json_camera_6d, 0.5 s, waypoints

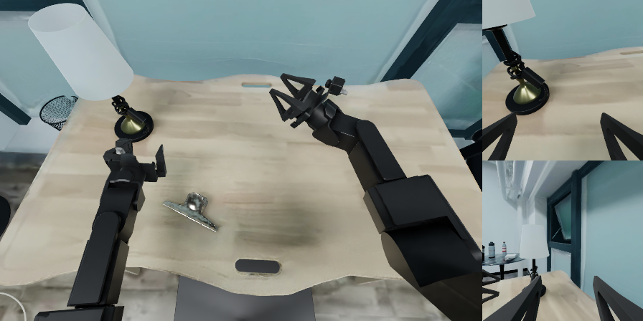R 92 -176 504, -80 -59 -10, 51 -75 42, 56. L -263 -35 579, -4 -73 68, 99 7 13, 89. Base. Camera 625, 1 -48 -87
{"right": {"position": [0.092, -0.176, 0.504], "rotation": [0.323, -0.288, -0.902, 0.505, -0.753, 0.421], "gripper": 0.056}, "left": {"position": [-0.263, -0.035, 0.579], "rotation": [0.142, -0.679, -0.720, 0.989, 0.070, 0.129], "gripper": 0.089}, "base": [0.000, 0.000, 0.000]}

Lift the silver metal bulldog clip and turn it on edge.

{"right": {"position": [0.092, -0.176, 0.504], "rotation": [0.332, -0.276, -0.902, 0.504, -0.756, 0.417], "gripper": 0.058}, "left": {"position": [-0.183, 0.031, 0.554], "rotation": [0.288, -0.903, -0.318, 0.947, 0.318, -0.046], "gripper": 0.090}, "base": [0.000, 0.000, 0.000]}
